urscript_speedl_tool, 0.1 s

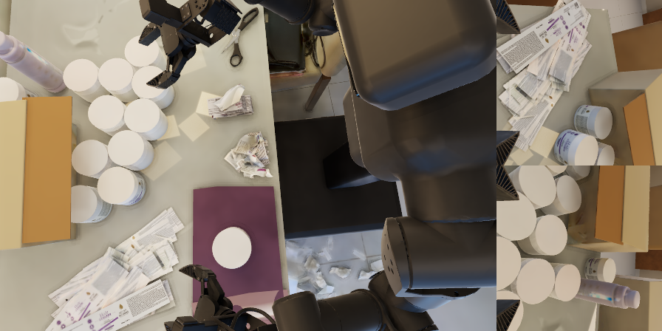R -263 671 366, -80 57 -19, -23 0 97, 108. L -171 692 -170, -77 61 19, 24 1 97, 108. Camera 880, 0 99 17, 100 0 0

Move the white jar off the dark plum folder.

speedl(in_tool([0.000, 0.000, 0.000, 0.00, 0.00, 0.00]), a=5) # right
rq_move(0) # right
speedl(in_tool([-0.095, 0.074, -0.060, -0.07, -0.12, 0.11]), a=5) # left
rq_move(0) # left
